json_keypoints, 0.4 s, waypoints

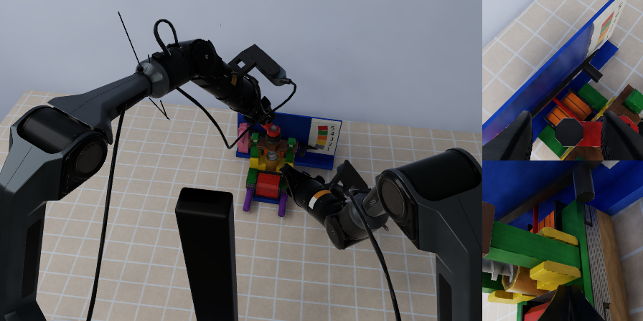R 414 -60 57, 77 47 -43, -5 -62 -78, 0. L 474 6 179, 41 -49 -77, -77 -64 0, 40. Camera -191 -49 766, 67 10 -74, 15 -99 0
{"right": {"points": [322.1, -117.2, 108.4, 414.7, -54.1, 64.4, 413.6, -66.5, 48.8]}, "left": {"points": [424.8, 65.1, 271.0, 451.3, -13.3, 179.1, 497.4, 25.0, 179.3]}}

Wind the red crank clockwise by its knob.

{"right": {"points": [314.1, -120.8, 91.9, 403.1, -60.5, 37.6, 400.7, -73.7, 22.8]}, "left": {"points": [425.4, 64.4, 270.4, 451.4, -14.1, 178.4, 497.8, 24.1, 178.6]}}
